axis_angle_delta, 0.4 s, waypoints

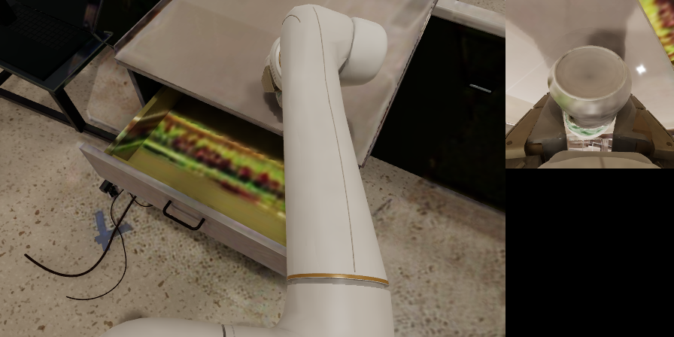R 752 -52 822, 45 36 -82, -71 70 -8, 57. Camera 279 -222 1330, 45 23 -86, 45 -89 0

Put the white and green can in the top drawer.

position: -0.8 0.2 2.2; rotation: 0.38 -0.39 -0.84 0.5; gripper: 1.7
